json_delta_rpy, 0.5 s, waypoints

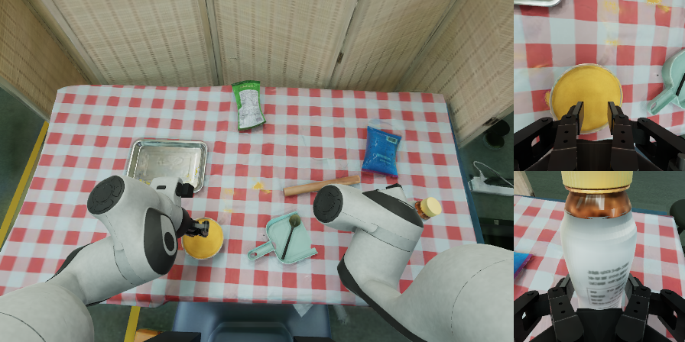R 409 -375 130, 9 -69 -72, -99 -16 4, 58. L 364 130 114, 0 -27 -96, -3 -96 27, 29. Camera 231 -25 878, 37 1 -93, 4 -100 1

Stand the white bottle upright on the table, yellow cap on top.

{"right": {"position": {"x": 2.1, "y": 0.7, "z": -23.1}, "rotation": {"roll": -20.5, "pitch": -5.1, "yaw": -1.8}, "grip": 0.21}, "left": {"position": {"x": -7.4, "y": 76.2, "z": 2.9}, "rotation": {"roll": -4.6, "pitch": 1.2, "yaw": 4.1}}}
